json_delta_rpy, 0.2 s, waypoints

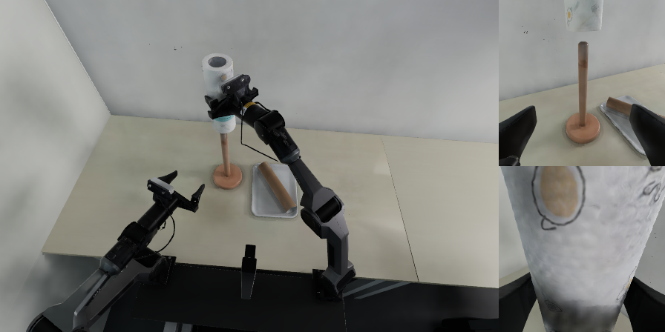R 424 106 486, 71 67 -22, 69 -73 0, 80. L 222 196 293, 90 -39 -20, -40 -92 0, 99. Camera -178 -15 1030, 54 2 -84, 8 -100 2

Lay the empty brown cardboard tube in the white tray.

{"right": {"position": {"x": -2.8, "y": 1.2, "z": -8.0}, "rotation": {"roll": 0.4, "pitch": -0.1, "yaw": 0.4}, "grip": 0.39}, "left": {"position": {"x": 0.0, "y": 0.0, "z": -0.1}, "rotation": {"roll": 0.1, "pitch": 0.1, "yaw": 0.0}, "grip": 1.00}}
